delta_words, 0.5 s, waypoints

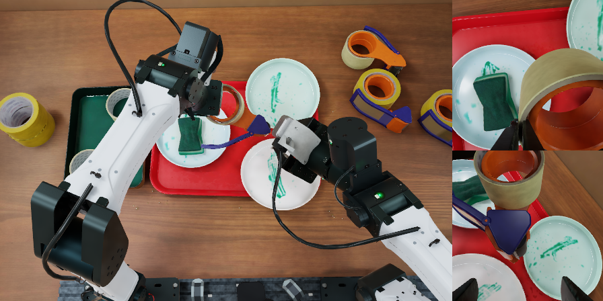R 108 697 270, -51 58 64, 54 -36 76, 59. L -61 709 354, 11 94 33, 99 -7 -15, 5. Camera 890, -1 94 33, 100 2 0

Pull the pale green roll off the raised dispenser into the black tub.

R left 27 down 33 away 12 cw 6 tipleft 1 open 1 L away 1 tipaway 0 close 5
